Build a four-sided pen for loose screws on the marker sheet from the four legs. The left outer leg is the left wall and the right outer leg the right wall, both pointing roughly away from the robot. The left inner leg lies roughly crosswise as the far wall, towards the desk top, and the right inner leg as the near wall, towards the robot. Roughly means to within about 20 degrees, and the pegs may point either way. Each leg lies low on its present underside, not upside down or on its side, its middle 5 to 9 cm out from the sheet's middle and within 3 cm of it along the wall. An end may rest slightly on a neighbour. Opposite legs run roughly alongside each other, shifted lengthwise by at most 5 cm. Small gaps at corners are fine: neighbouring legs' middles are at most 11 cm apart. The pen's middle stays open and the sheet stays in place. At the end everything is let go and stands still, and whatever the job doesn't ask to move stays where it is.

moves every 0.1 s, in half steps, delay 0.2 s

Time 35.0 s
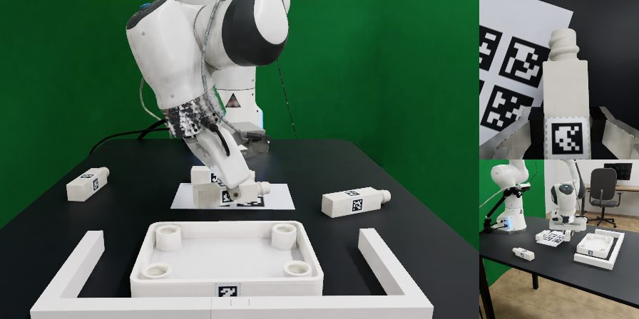C516 R497556413539591512530500405030e494410463

R526488528501548503490
R522492523501538503490
R513500518501524503490
R509508514499514502490
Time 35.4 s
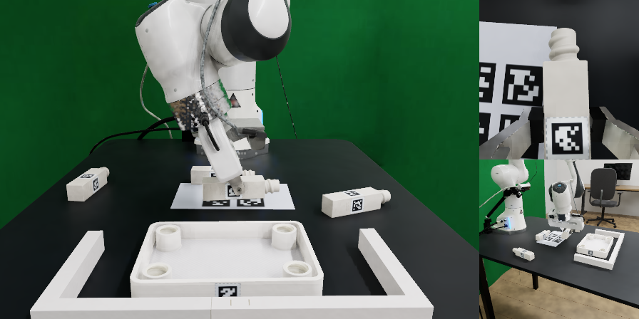C516 R500556415541591503506501400030e495409465

R505518512499508502490
R503528511
R501532512
R500534509
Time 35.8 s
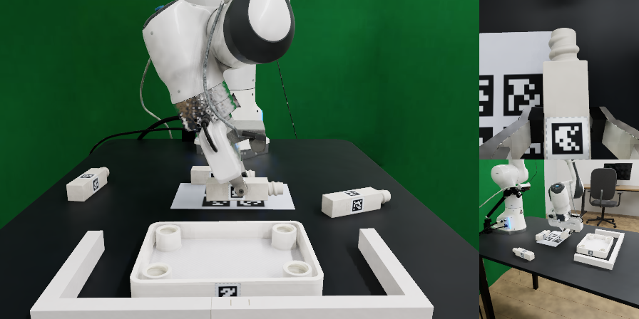C516 R501558416541591500500500400030e496410464

R499528502
R500522496
R501516494
R501512494
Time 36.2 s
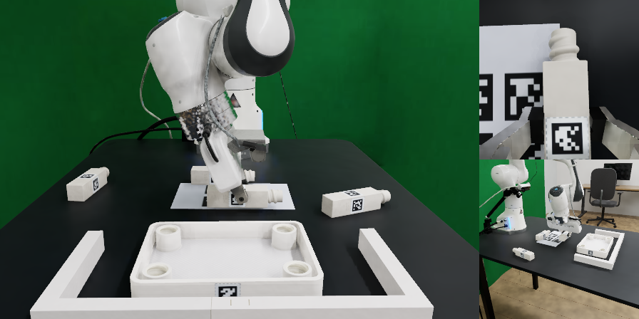C516 R501562418541591501500501400030e496412462

R500508496
R500504496
R497504496
R497502496
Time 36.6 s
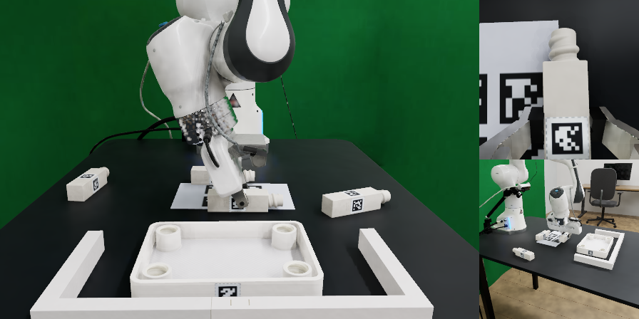C516 R501563417541591501500501400030e496413460

R499502497
R499502497
R499502497
R499502497
R499502497
R499502497
R499502497
hold
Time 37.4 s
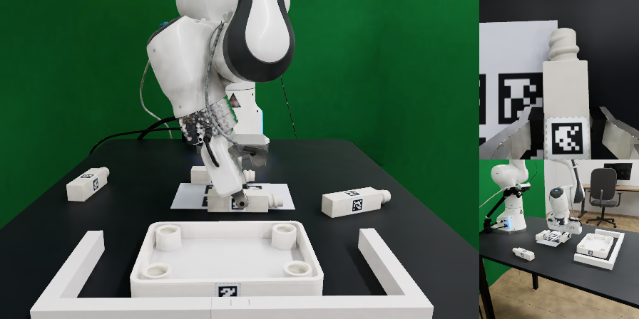C516 R501563417541591500500500400030e496413460

hold
hold
hold
hold
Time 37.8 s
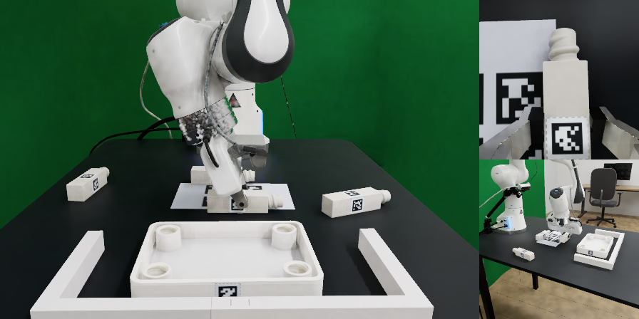C516 R501563417541591500500500400030e496413460

hold
R500500500500500500540
R500498500500500500540
R500490500500500500540
R499482502500500500523
R508452502500498500508
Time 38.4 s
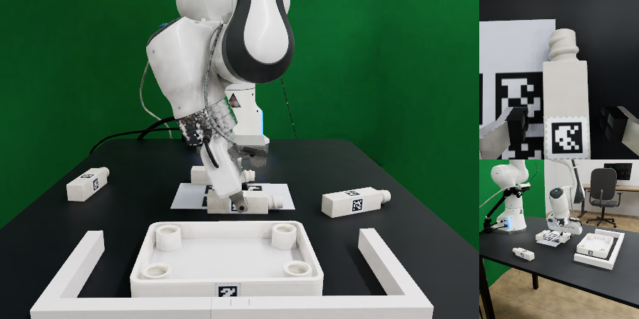C516 R501563417541591500500500400071e496413460

R519422503
R550408504500490500500
R583402515501482498500
R616422525503474499500
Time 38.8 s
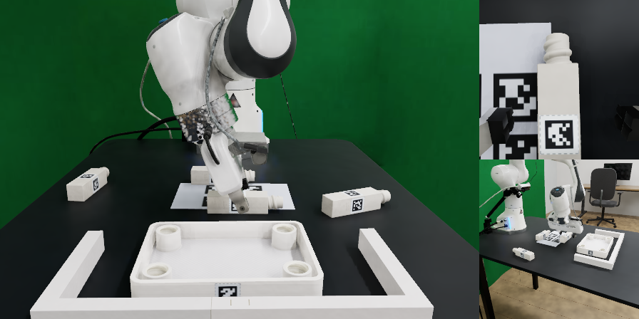C516 R502559414541591500501499400078e497411463

R633446535504470500500
R640468536505468503488
R636482534505468503488
R631488527504468505493
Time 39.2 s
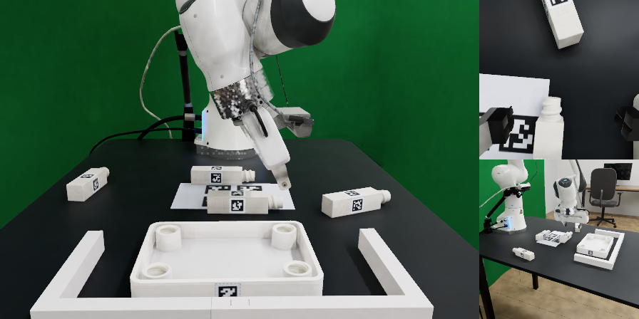C516 R521551414542591505515498401073e501407470

R628488516502468505500
R613498508502472505500
R602508504502476505500
R569526503502482505500
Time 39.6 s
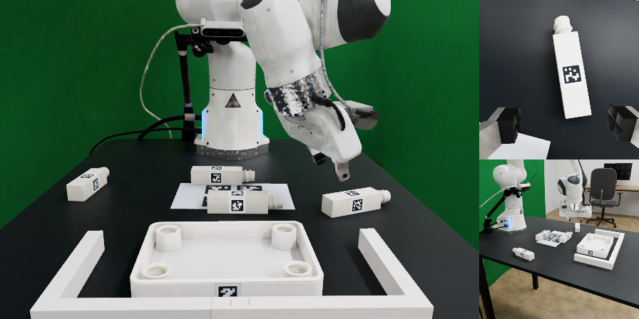C516 R542549418541591512531498405067e507407471

R540540501504488505500
R516540500504494505500
R504534497504496505500
R499520497
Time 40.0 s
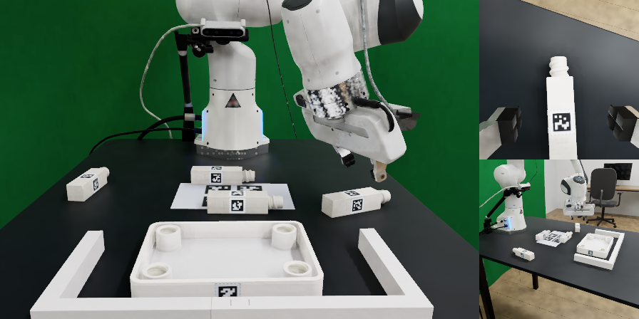C516 R551552419540591515538499407067e511409468

R499510497
hold
hold
hold
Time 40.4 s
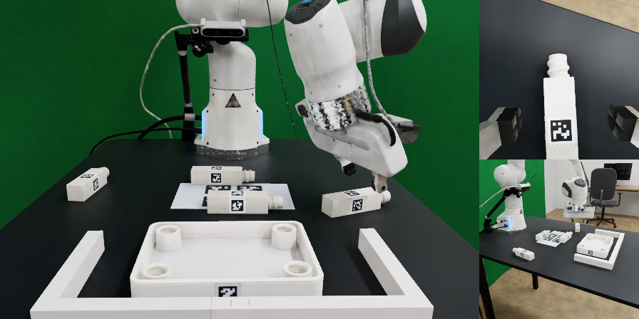C516 R551555418539591516538500407067e512411465

hold
hold
hold
hold
hold
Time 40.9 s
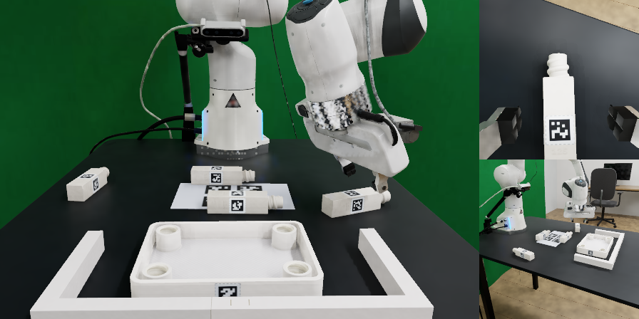C516 R551555418538591516540499408067e512411465

hold
R503498504
R503498504
hold
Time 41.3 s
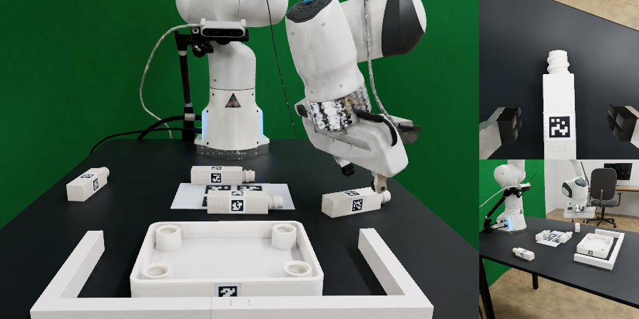C516 R551555418538591516540500408067e512411465

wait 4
R499498502
R495506502
R493514501
R490526502
R490538502
R491546500
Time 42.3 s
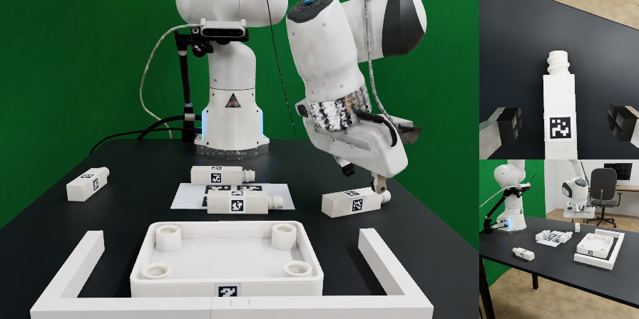C516 R550556418537591517539501408067e512412465

R493550496
R496548491
R499544488
R502534488
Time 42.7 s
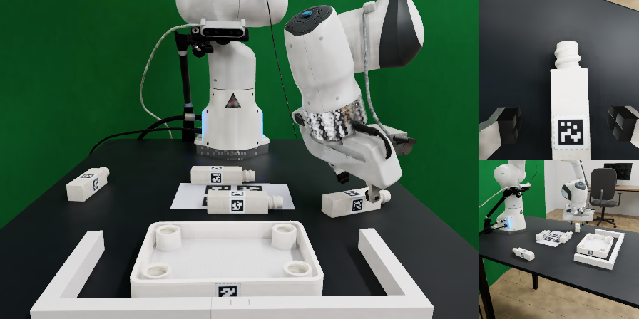C516 R549561420536592518540503408067e513414461

R504528488
R505518491495502497500
R506514492495502497500
R506510494495502497500
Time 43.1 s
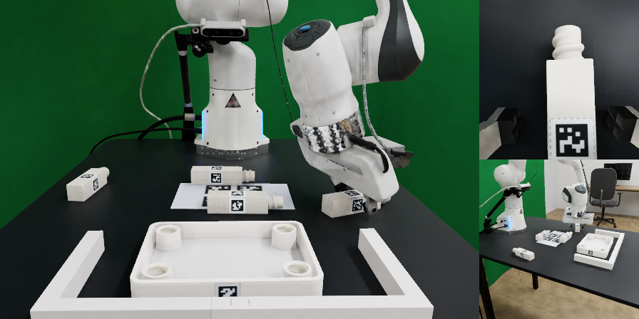C516 R548565419536592518540503408067e513417458

R506508494496502495500
R506506494496500495460
R506506494496500495460
R506506494496500495460
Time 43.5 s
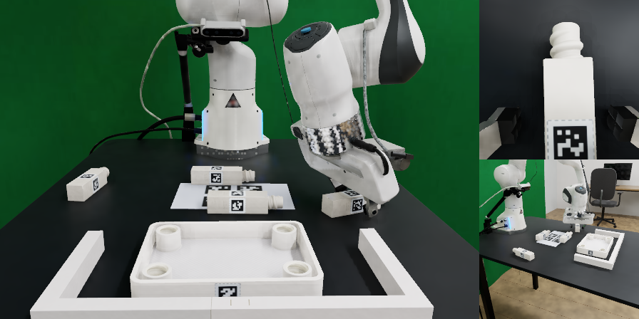C516 R548565419535592518539503408053e514417457

R505508496496500495467
R505508496496500495471
R505508496497502496471
R505508496497502496471
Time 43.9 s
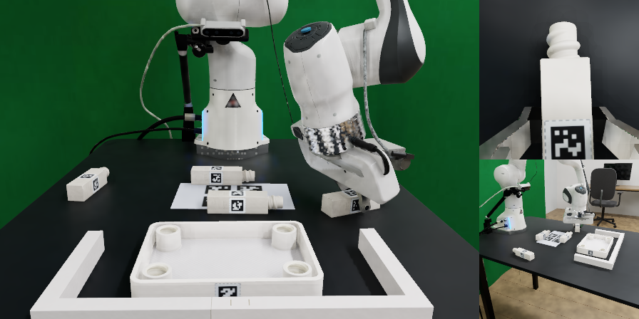C516 R549565419536592518540502408030e514417457

R505508496
R505508496
R505508496
R505508496
R504508497
R501508498
R501508498
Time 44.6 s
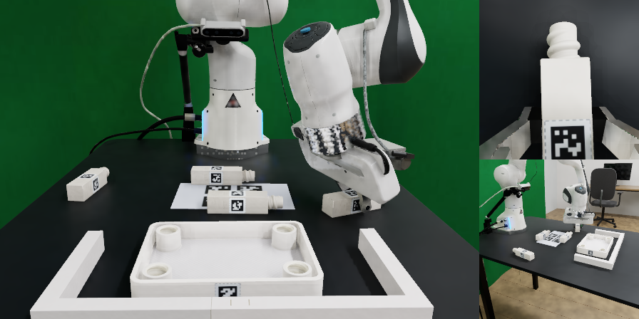C516 R549565418537592517539501408030e513417457

R500508500
R500508500
R500508500
R500498500
R500490500
R500456500
R500422500
R490400506500490500490
R479384514500482500490
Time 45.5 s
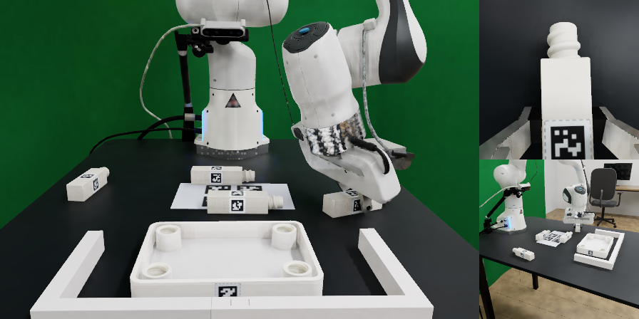C516 R549564418537591516539500408030e513416459

R452402535499464502490
R431428554500450504490
R414452568502436505490
R406470570502428505490
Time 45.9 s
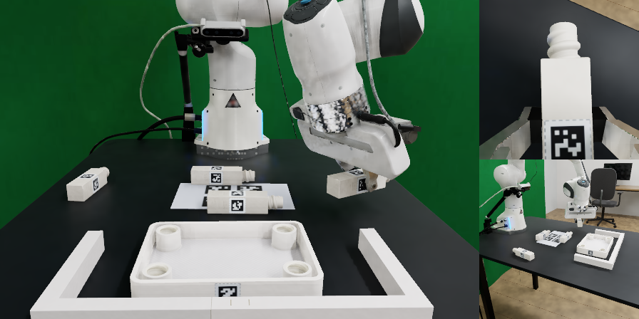C516 R547553417536591521552499414030e510411465

R402476568501424503490
R402478565501422503490
R403476566499422502490
R403472566499422502490
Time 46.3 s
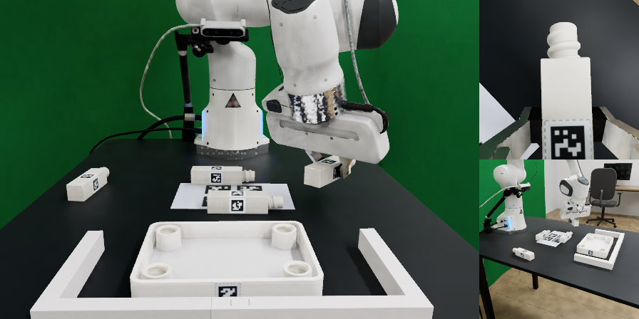C516 R535553425525591533580500440030e507408470

R406470566499422502490
R406468566499424502490
R419474559498434504490
R431478554498446504490
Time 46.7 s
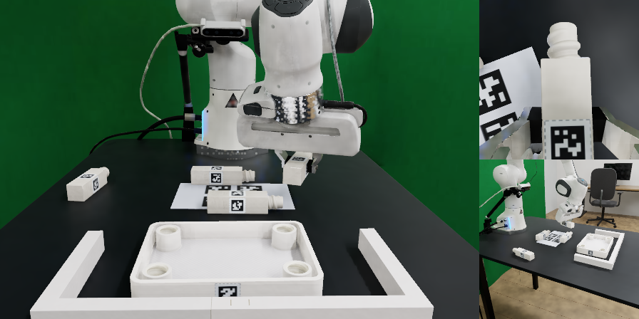C516 R523553431511591540597499475030e504406471

R451494542498464504490
R465508531498478504490
R474522523496486503490
R480536516498492504490
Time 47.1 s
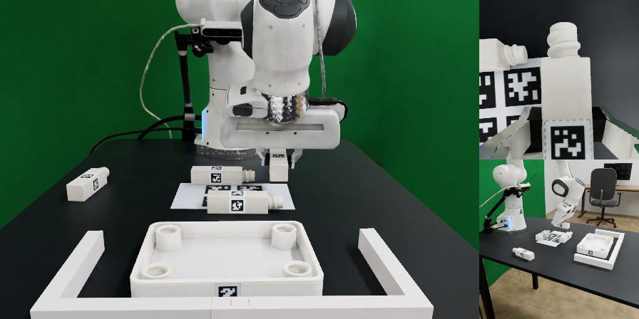C516 R516554436503591541600499496030e503406472

R481544515500494504490
R482548513500496504490
R484542509500496504490
R486534504
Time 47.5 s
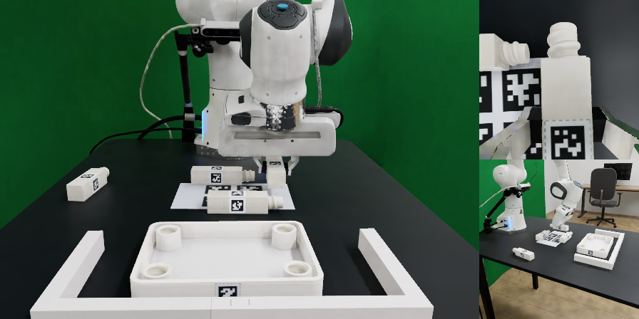C516 R515559437502591541600499498030e504408468

R488524501
R489516499
R491508500
R491502500
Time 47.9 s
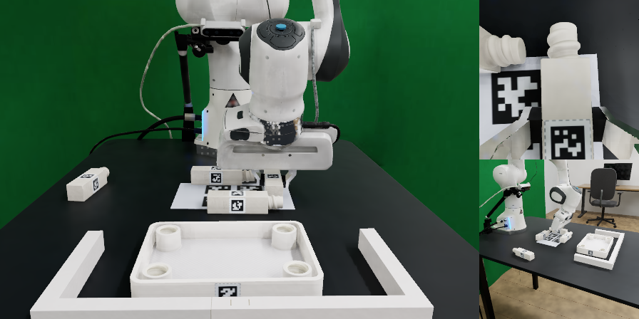C516 R515564438502591541600499498030e504411463

R491498500
R490498502
R490498502
R490498502
R490498502
R490498502
R490498502
R492498502
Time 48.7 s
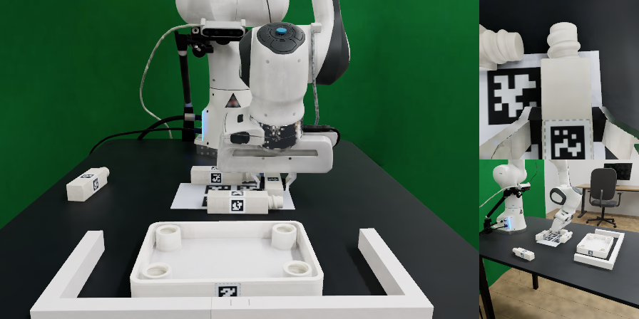C516 R515565438501591541600499499030e505412462

R495498502
R498498504
R500498504
R500498504
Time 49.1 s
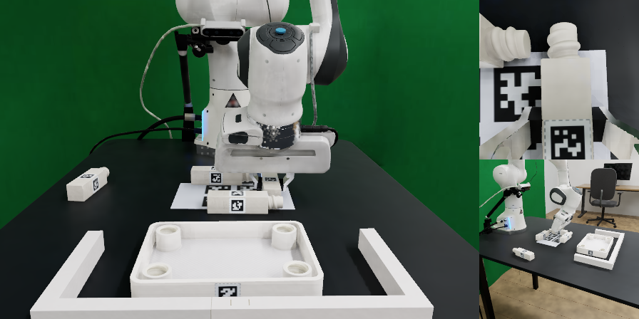C516 R514565437500591541600500500030e504412462

R500498504
R501498503
R501498503
R501498503
R501498503
R503498504
R503498504
R503498504
R503498504
R503498504
R503498504
R503498504
R501498503
R500498504
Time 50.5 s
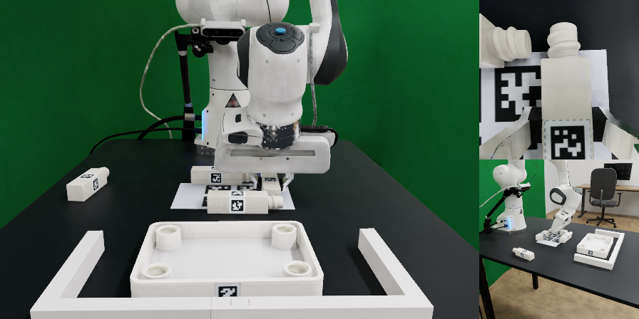C516 R514565437500591540600500499030e504412462

R501496503500498500538
R501496503500498500538
R501488503500500500531
R501480503500500500511
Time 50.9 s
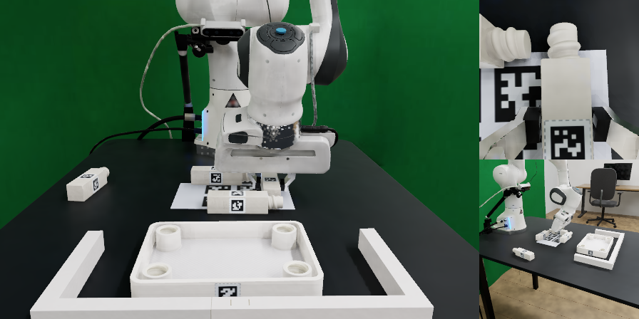C516 R514565438500591541600500500055e504412462

R499446502
R499414502
R497398501
R493392501
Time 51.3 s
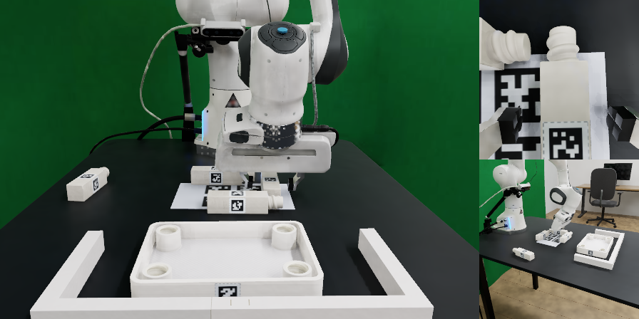C516 R514563438499591542600501500066e504410465

R468416505
R445444509498502499500
R408470512498504499500
R376484511
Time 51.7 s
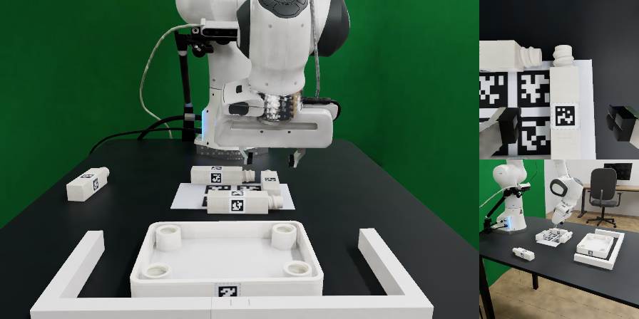C516 R512551437499591541600501500066e501404475

R354488511500504496500
R344488508500504496500
R342486507498504495500
R345486506498504495500
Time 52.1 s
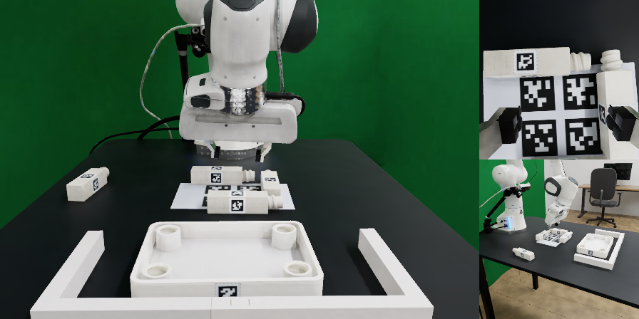C516 R492551439499591542600503496066e496403478

R349486503498504495500
R347488498498504495500
R344490494
R341494492499502497500
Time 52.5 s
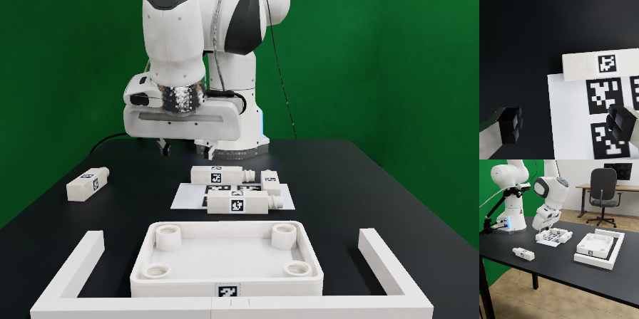C516 R470550441502591541600502492066e489403478

R337498495
R336502497504502497500
R351512495506502497500
R364520496506502497500
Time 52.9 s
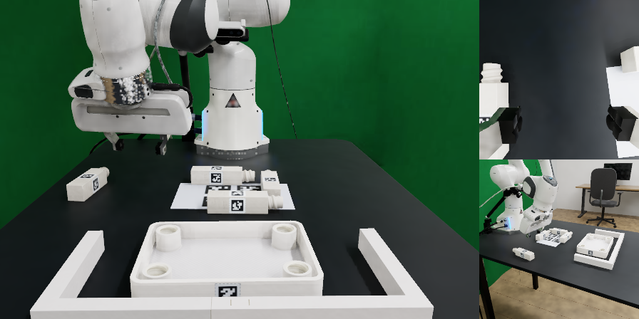C516 R448548441503592538599501489066e483404477

R402532493506500497500
R433542494505498496500
R462538491505498496500
R478532490
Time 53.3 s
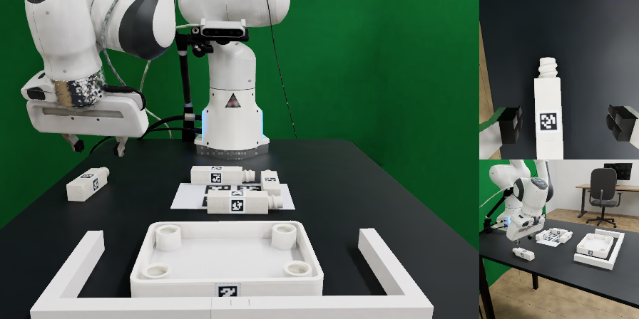C516 R432551442503592540599502488066e479408472

R486520488
R489512487
R489506487497498494500
R490504488497500494500
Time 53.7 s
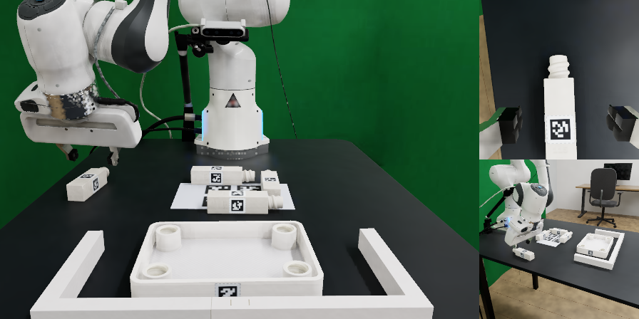C516 R431554442502591542599503488066e477410468

R490504488497500494500
R490504488497500494500
R490504488497500494500
R490504488497500494500
R490504488497500494500
R490504488497500494500
R491504491
R491506495
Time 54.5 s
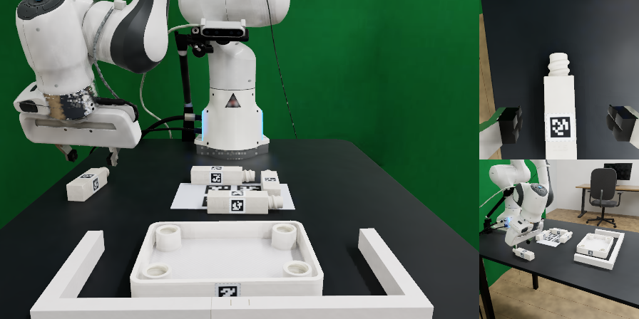C516 R431554441503591541599502489066e477410467

R496506500
R500504500
hold
hold
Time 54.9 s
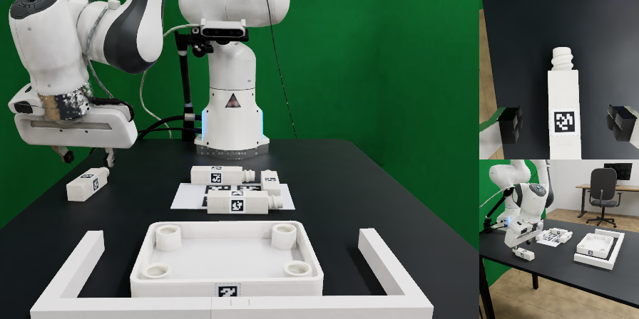C516 R430554441504591540599500489066e476411467

hold
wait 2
R499500502
R497508501
R497516501
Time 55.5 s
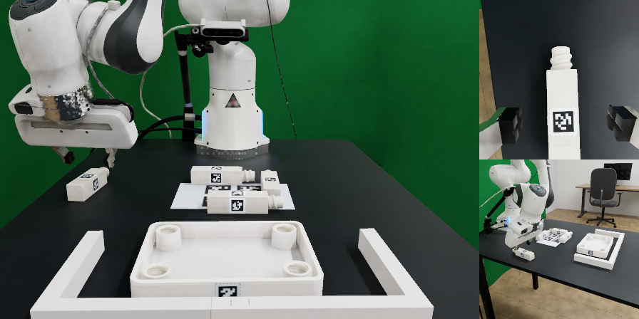C516 R430554441505591540599500489066e476411466

R496528498
R496538498
R496544495
R495546497
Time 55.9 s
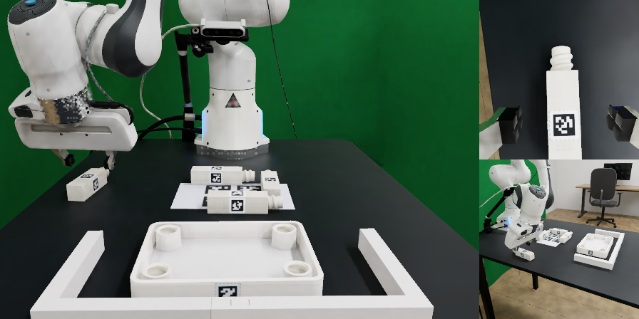C516 R430557441505591541599499488066e475413464

R496542498
R496536498
R496526498
R497520496
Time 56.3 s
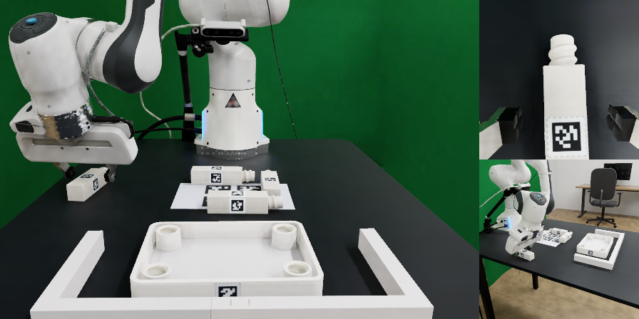C516 R429563441505591541599499488066e473416460

R497512496
R499508497
R499504497
hold
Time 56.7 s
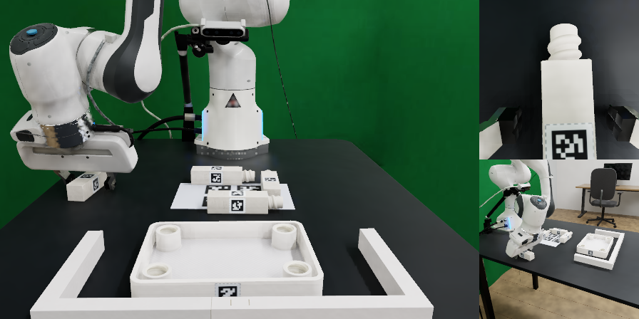C516 R429566441505591542599499488066e472418458

R498500499499498502460
R498500499499498502460
R500500500499498502460
R500500500499498502468
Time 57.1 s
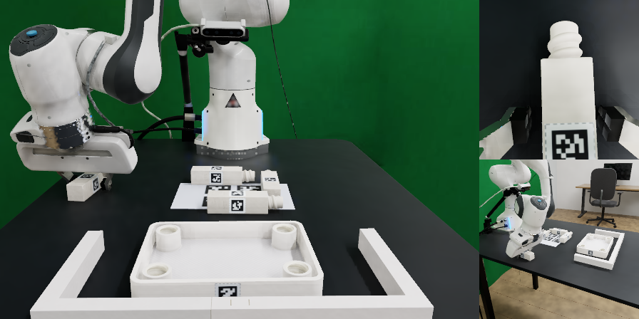C516 R429566441505591541599499488032e472419458

R500500500499498502471
R500500500499498502471
R500500500499498502471
hold
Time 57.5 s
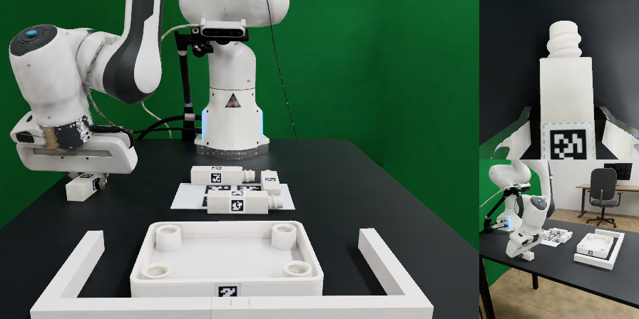C516 R429566440505591541599500489030e473418458

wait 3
R500492500
R500484500
R500458500
R503434499
R519428490
R539430482
R580444468501498498490
R614460456503498499490
R645472453504496502490
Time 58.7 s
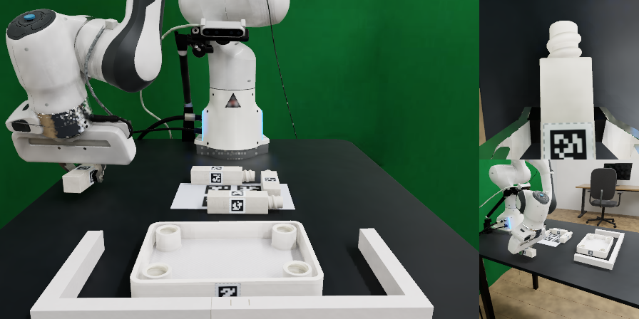C516 R431559436504592540600500491030e476415460

R662478455
R665480470503498499490
R661478486503500499490
R649476505503500499490
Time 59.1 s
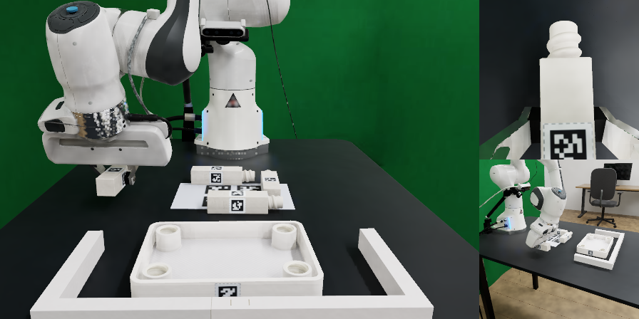C516 R452559426501591541600501496030e483413461

R640472518
R611476525501504498490
R587480528501504498490
R550492525
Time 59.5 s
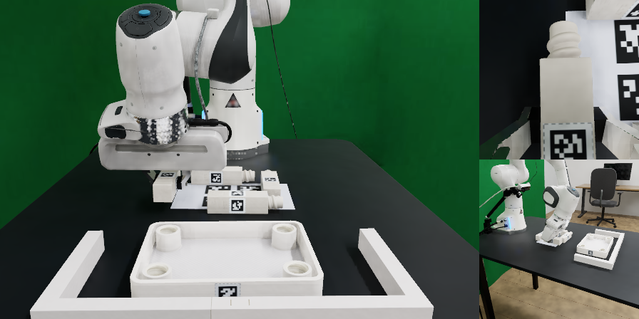C516 R474560425500591542600500500030e490412461

R525504520500506500490
R512512516499508502490
R507520513499508502490
R508526511500508500490
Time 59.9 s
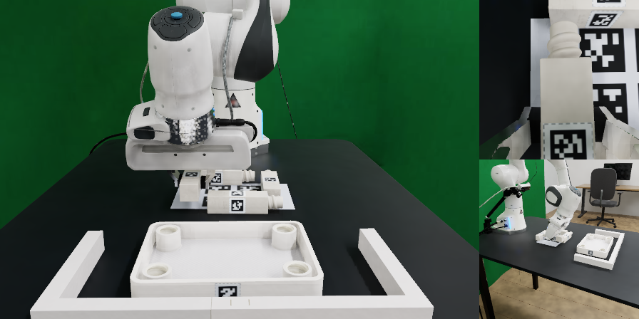C516 R479560427500591542600500501030e492412461

R508528511502508501490
R509522509502508501490
R508516506502508501490
R508508502500508500490
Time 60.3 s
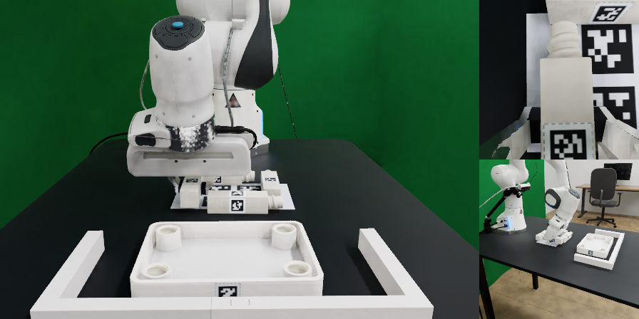C516 R479564428500591542600500501030e492413459

R507504499500506500490
R507500499500506500490
R507500499502506501490
R506498501502506501490
